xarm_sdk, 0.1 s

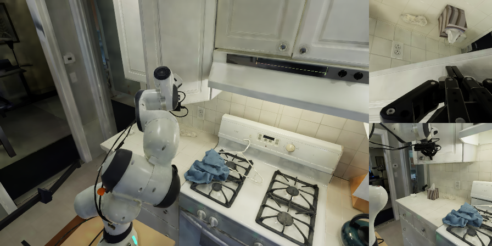R 534 41 495, 64 32 -70, -42 91 3, 0. Camera -342 -504 980, 76 39 -52, 46 -89 0
arm.set_servo_cartesian([534.3, 41.0, 495.3, 177.7, 45.7, -157.0])
arm.set_gripper_position(0)

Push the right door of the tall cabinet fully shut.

arm.set_servo_cartesian([568.5, 69.0, 499.4, 180.1, 45.2, -162.8])
